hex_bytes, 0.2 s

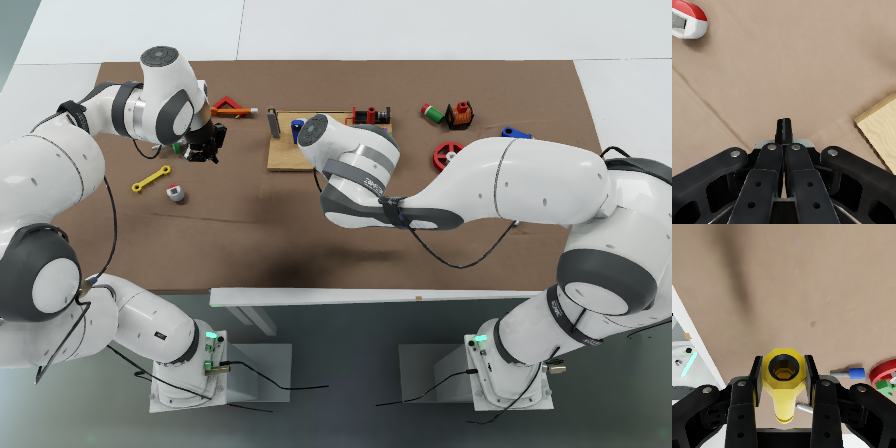R 92 906 454, 42 91 -3, 4 1 100, 37. L -338 906 610, 1 100 1, 66 -1 75, 1. Camera 1049, -2 91 42, 100 2 0

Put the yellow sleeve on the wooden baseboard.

96F8097CD7267F3660FEE800800800800800800FFE
